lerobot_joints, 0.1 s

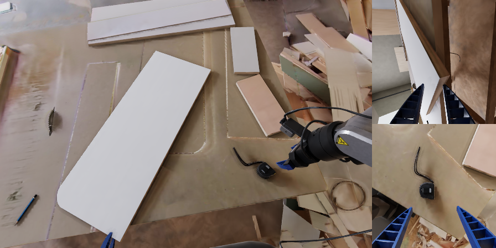R joints -40 -99 52 -111 83 -51 81, 341 -357 164, 20 19 -96, 54 -84 -5, 79. L joints 22 62 -60 -103 -99 56 41, 192 294 22, 89 -14 -43, -42 7 -90, 33. Camera 150 -27 882, 46 -2 -89, -15 -99 -6
{"right_j1.pos": -40.0, "right_j2.pos": -99.0, "right_j3.pos": 52.0, "right_j4.pos": -110.7, "right_j5.pos": 82.5, "right_j6.pos": -51.1, "right_j7.pos": 80.8, "right_grip.pos": 78, "left_j1.pos": 22.5, "left_j2.pos": 62.2, "left_j3.pos": -60.1, "left_j4.pos": -102.5, "left_j5.pos": -99.3, "left_j6.pos": 55.8, "left_j7.pos": 41.3, "left_grip.pos": 32}

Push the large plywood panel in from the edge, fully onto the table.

{"right_j1.pos": -40.0, "right_j2.pos": -99.0, "right_j3.pos": 52.0, "right_j4.pos": -110.7, "right_j5.pos": 82.5, "right_j6.pos": -51.1, "right_j7.pos": 80.8, "right_grip.pos": 78, "left_j1.pos": 20.8, "left_j2.pos": 60.9, "left_j3.pos": -58.6, "left_j4.pos": -103.9, "left_j5.pos": -97.0, "left_j6.pos": 53.6, "left_j7.pos": 43.9, "left_grip.pos": 31}
